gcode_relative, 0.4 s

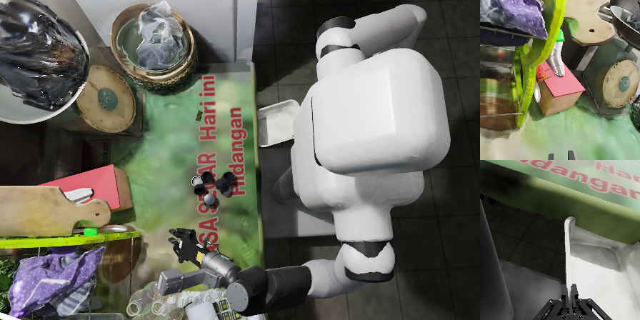R 0 -169 -46, 86 12 -50, 24 -95 19, 3. L 419 178 231, 74 -43 -52, -28 -89 36, 18. Camera 234 142 1041, -1 -21 -98, -100 5 0

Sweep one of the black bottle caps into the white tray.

T1 G91 G1 X14.4 Y16.0 Z0.2 A-0.2 B0.1 C10.5 S0.0
T2 G91 G1 X-6.3 Y-19.7 Z-11.5 A-4.2 B6.0 C-1.4 S6.9
